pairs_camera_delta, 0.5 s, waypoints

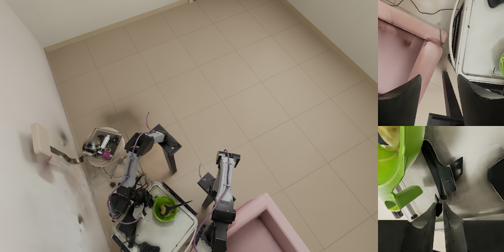R -230 414 1260, 49 55 68, -85 46 25, 10. L 71 517 970, -38 80 46, -83 -52 21, 48. Camera 1342, 0 -42 -91

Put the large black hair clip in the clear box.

R: position x=-58 y=+0 z=-78 rotation rx=-4.7 ry=-1.6 rz=+2.3 grip=-10 | L: position x=+0 y=+0 z=+0 rotation rx=+0.0 ry=+0.1 rz=+0.1 grip=+1
